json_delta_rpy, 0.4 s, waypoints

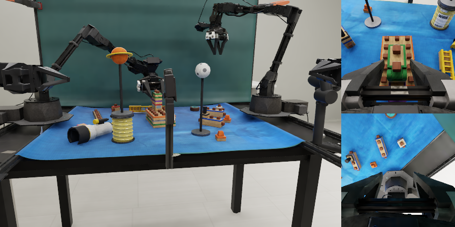R 204 -303 311, 0 -1 -100, 68 -74 1, 53. L 86 15 117, -87 -13 -48, -15 99 0, 42. Camera -979 107 274, 96 -14 -22, -15 -99 0

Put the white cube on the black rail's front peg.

{"right": {"position": {"x": 13.5, "y": -6.6, "z": -125.8}, "rotation": {"roll": 0.3, "pitch": 0.6, "yaw": 18.7}, "grip": 0.96}, "left": {"position": {"x": 54.6, "y": 11.7, "z": 39.5}, "rotation": {"roll": 12.8, "pitch": -9.2, "yaw": 7.7}, "grip": 1.00}}
